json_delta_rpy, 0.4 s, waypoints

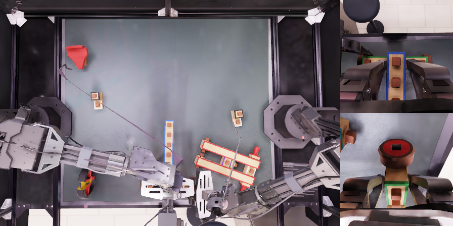R -233 -65 55, 0 45 -89, -100 2 1, 31. L -228 3 140, -46 2 -89, 2 100 1, 31. Camera 0 -1 846, 4 -1 -100, -1 -100 1

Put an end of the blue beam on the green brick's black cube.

{"right": {"position": {"x": 0.1, "y": 0.0, "z": 0.1}, "rotation": {"roll": -0.2, "pitch": 0.7, "yaw": 0.5}, "grip": 0.00}, "left": {"position": {"x": 3.8, "y": -1.6, "z": 0.8}, "rotation": {"roll": -0.1, "pitch": 0.6, "yaw": -0.3}, "grip": 0.00}}
